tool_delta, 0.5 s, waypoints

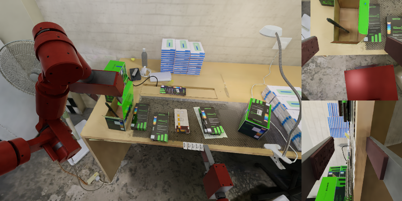R 239 621 298, -5 4 100, 0 100 -4, 42. L -161 373 381, 5 91 42, 99 1 -13, 90. Base. Head 0 45. Camera 629, -1 71 71, 100 1 0

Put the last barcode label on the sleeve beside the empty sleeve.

R500502499500500500458 L500500500500500500501 B500500500
